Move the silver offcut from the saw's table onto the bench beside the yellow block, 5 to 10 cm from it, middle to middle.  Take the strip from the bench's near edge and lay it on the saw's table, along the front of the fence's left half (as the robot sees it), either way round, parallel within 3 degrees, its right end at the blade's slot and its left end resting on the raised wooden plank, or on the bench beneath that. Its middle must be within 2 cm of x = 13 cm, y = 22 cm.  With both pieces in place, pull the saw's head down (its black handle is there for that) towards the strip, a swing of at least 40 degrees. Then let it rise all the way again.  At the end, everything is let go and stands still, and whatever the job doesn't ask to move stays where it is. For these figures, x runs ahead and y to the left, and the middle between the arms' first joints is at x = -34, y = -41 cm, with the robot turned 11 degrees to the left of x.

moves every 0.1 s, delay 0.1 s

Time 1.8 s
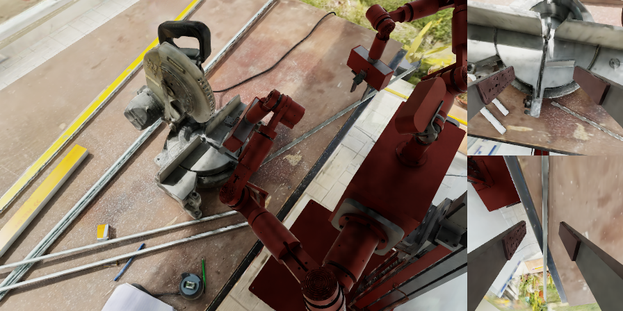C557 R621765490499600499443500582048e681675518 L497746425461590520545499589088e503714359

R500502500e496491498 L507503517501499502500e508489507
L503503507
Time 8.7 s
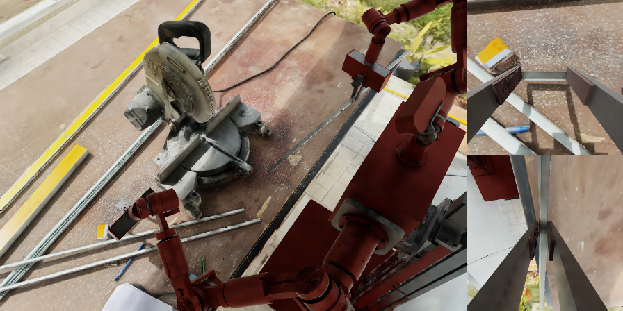C557 R620767490500600500431500572012e678669517 L415778368462588529560500580065e477740296

L497508503501500500515
L500502500501500500515
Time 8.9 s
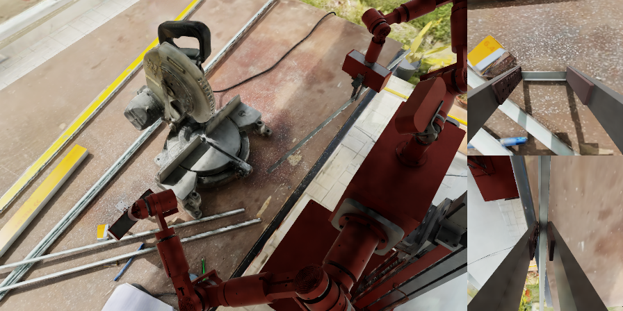C557 R620767490500600500431500572012e678669517 L415781369462588529560500580073e478741296

L500501500500500500506
hold
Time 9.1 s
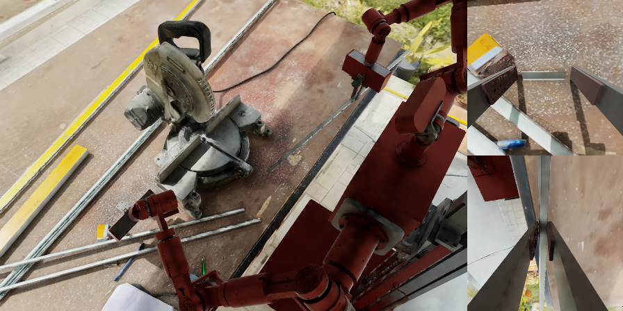C557 R620767490500600500431500572012e678669517 L415781369462588529560500580080e478742296

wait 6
R495492497 L504491497
R490484493 L507483495
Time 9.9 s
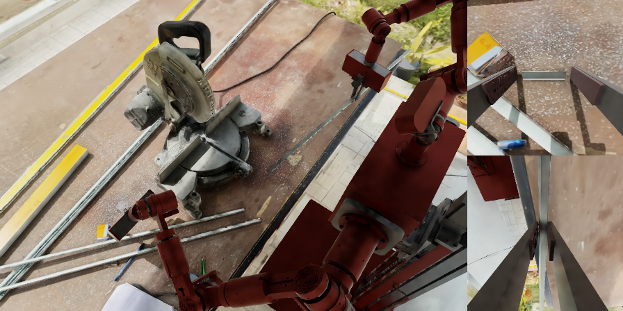C557 R619767490500600500431500572012e677669517 L415780369462588529561500580080e478741296

R484476489 L511472491
R480471486 L515463488
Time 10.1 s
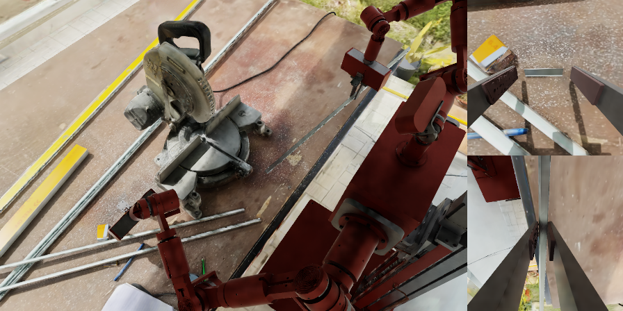C557 R617763488500600500431500572012e674667516 L417776367462588529561500579080e477740295

R475474481 L519457487500501500500
R470479478500499500490 L523453487499502500500
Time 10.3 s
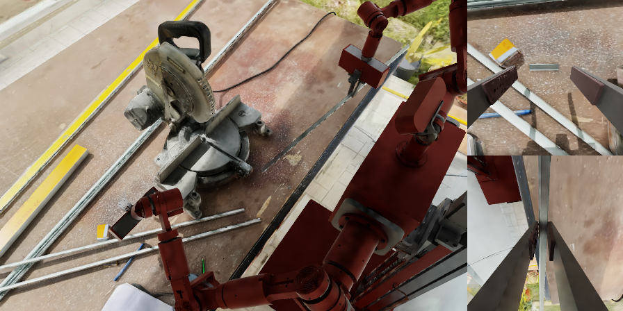C557 R610755483500600500431500572012e667662514 L422765364463588529561500579080e475736294

R466488476500497500490 L532458494497508500463
R464496474 L541465502495515499463
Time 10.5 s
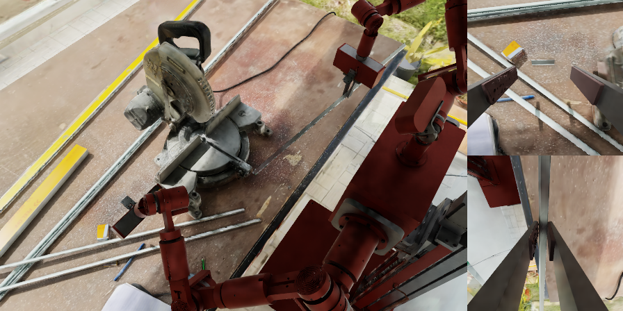C557 R603752478500600500430500571012e658659512 L429755362464589529565501576064e473732294

R463499472500497500490 L546472508493519499479
R462500472500496500490 L549476513493521499495
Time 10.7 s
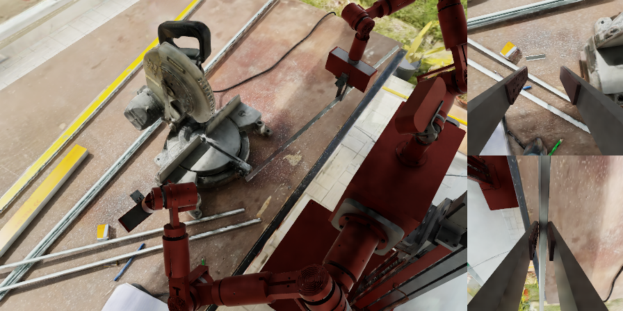C557 R597752474500600500429500570012e651657510 L436750363468590530573503569047e472729296

R463501472 L550478514493522499500
R463501472500498500490 L550478513493522499500
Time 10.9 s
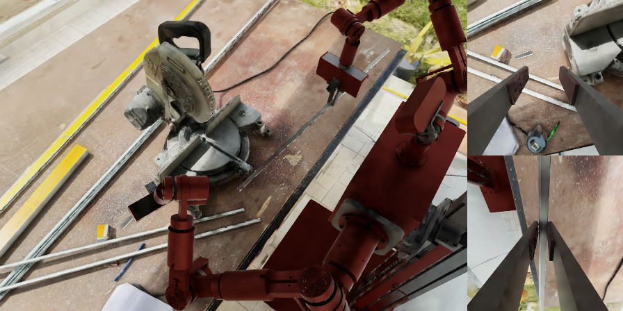C557 R589752468500600500427500569012e640656506 L447745366474592529583506556045e471725300

R462500472500497500490 L550479515492522499500
R463500471500497499490 L550481516492522500500e506483540
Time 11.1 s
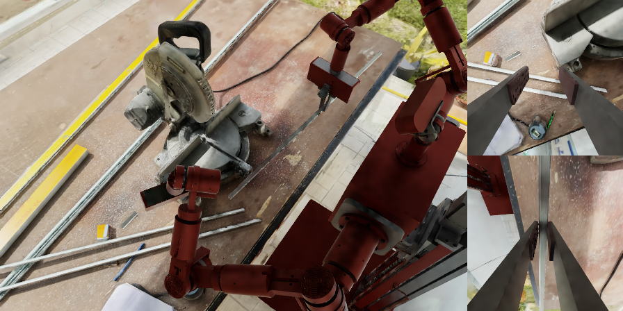C557 R578751460499600500426500567012e629656501 L461740370481594527593509536044e472720309

R462501471500497499490 L551484521493523499500e510485543
R463501472500497500490 L550489523492524499500
